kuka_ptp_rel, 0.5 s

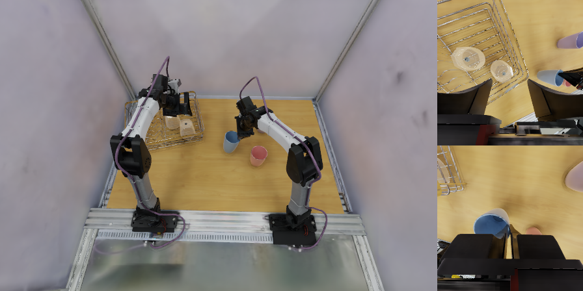R joints 30 111 95 -48 -1 22, 379 -73 123, 37 23 -90, 17 -97 -17, 4. L joints -5 109 104 -50 19 -6, 458 207 196, 51 -37 -77, -18 -93 32, 86. Camera -170 16 945, 52 1 -86, 3 -100 0

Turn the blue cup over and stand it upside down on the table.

R: PTP_REL {A1 -5.50, A2 -11.16, A3 -20.15, A4 20.45, A5 -15.64, A6 9.29}
R: GRIP(0.0)
L: PTP_REL {A1 3.47, A2 -6.21, A3 -14.11, A4 9.70, A5 18.72, A6 -6.93}
L: GRIP(86.0)
